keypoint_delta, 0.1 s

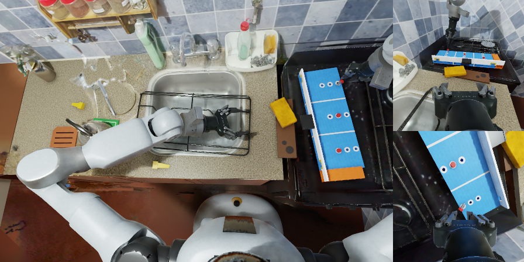R 434 900 433, -7 97 22, -92 -15 37, 27. L 44 841 266, 84 52 17, 21 -2 -98, 81. Camera 1363, -15 95 27, 99 16 0

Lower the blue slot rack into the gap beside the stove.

R501499506507500491501501500 L520505503499502493500501502
